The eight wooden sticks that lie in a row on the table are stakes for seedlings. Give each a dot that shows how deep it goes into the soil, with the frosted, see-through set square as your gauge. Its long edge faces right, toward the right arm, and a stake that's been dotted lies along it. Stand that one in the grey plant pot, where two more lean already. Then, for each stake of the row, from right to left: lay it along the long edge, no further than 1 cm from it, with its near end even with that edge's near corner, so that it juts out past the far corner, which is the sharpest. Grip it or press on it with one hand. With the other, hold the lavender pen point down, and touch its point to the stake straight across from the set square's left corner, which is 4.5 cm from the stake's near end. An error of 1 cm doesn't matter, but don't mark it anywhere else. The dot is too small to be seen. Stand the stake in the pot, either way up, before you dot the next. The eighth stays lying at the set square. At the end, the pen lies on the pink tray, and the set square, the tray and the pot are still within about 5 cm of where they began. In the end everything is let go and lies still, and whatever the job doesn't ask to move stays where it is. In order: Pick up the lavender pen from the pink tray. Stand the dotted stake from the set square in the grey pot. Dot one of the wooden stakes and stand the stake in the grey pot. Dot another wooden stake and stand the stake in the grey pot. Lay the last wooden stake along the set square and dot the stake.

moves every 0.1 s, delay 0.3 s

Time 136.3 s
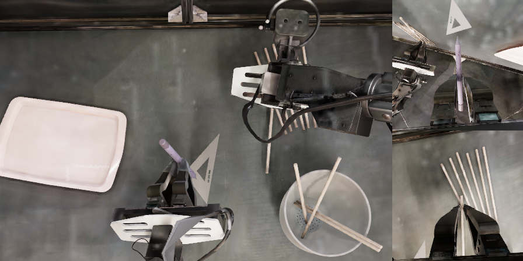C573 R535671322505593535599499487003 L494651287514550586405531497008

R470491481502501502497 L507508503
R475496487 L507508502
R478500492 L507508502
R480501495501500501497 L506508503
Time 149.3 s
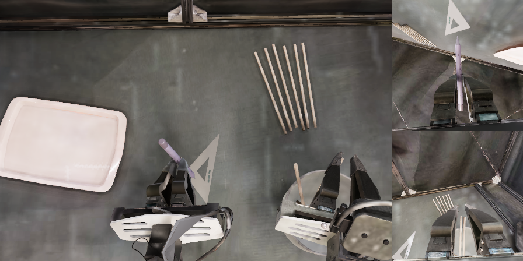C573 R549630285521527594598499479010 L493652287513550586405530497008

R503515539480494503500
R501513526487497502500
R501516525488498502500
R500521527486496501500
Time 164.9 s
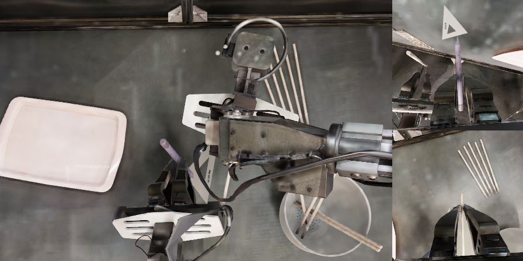C573 R519654306512588546597499478003 L493655288511550586404528496008

R510455491517501497497 L503487498501501497492
R510459491516501498497 L503486497501501497492
R513460489516501498497 L503489498501501497492
R518461487516501496497 L502493499
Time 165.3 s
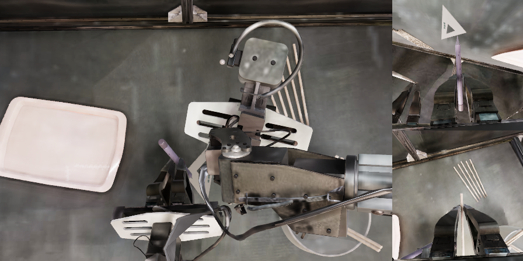C573 R521643304516579559597498476003 L493655288511550586404528496008

R520465487515501496497 L501497500
R524469484515501495497
R528471483515501495497
R530471481516501494497
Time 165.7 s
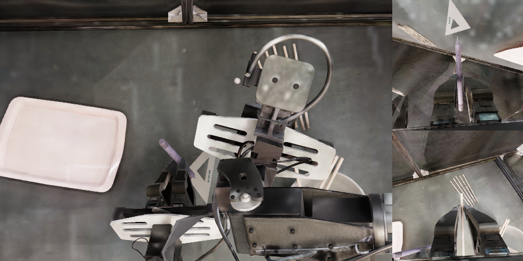C573 R525628299521565573596500473003 L494652287513549586405531497008

R532474480516502494497
R533477479516502494497
R533479480516501494497
R531490477518501493497
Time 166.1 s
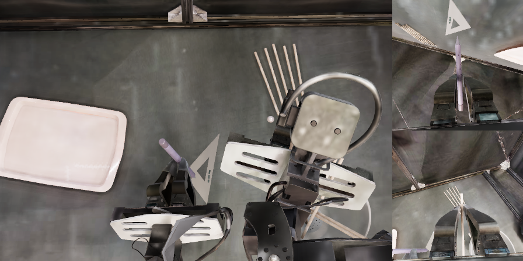C573 R534619293525550583596500471003 L494652287514549586405531497008

R531501475520501493497
R522504482515501494497
R512517487512500493497
R506529490511500493497
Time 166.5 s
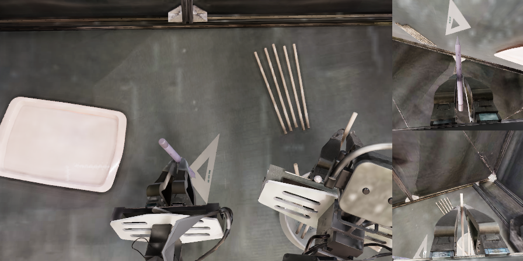C573 R545614285530532590595501468003 L494652287514549586405531497008

R505535490511500493497
R504526492508500494497
R503521494506500495497
R503519496506500496497
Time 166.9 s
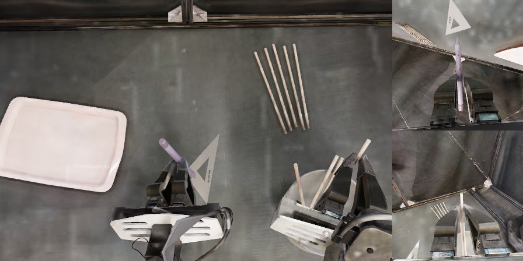C573 R548621280532518593594502467003 L494652287514549586405531497008

R503519496505499496497
R502517496505499496497
R502514497504499496497
R503510499503499496497
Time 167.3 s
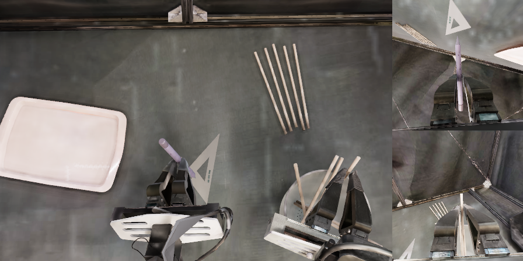C573 R548629278533511594594502466003 L494652287514549586405531497008

R503509499503499497497
R503509498503500497497
R503509498503500496497
R502508498503499496497
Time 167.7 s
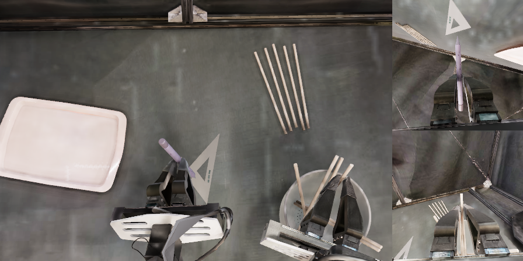C573 R548633277533508594594501467003 L494652287514549586405531497008

R502504499502499498497
R502502499
R503501500
R502500500
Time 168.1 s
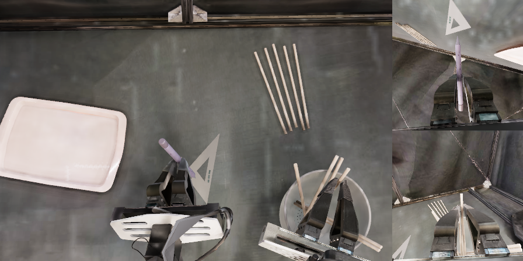C573 R548636276534505594594501466003 L494652287514549586405531497008

R502500500
R502500500
R502499500
hold
hold
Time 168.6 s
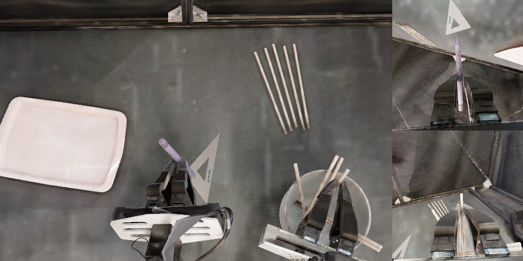C573 R548637276533505594594501467003 L494652287514549586405531497008

hold
hold
R500500500500500499514
R500500500500500500507
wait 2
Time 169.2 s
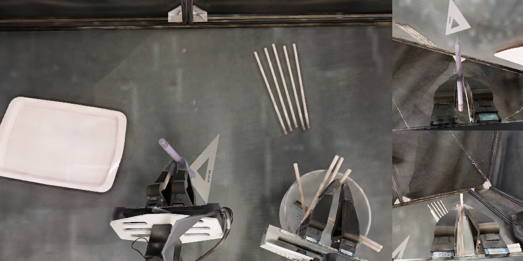C573 R549636276533504594594500467004 L494652287514549586405531497008

hold
hold
hold
R500496506496498501500
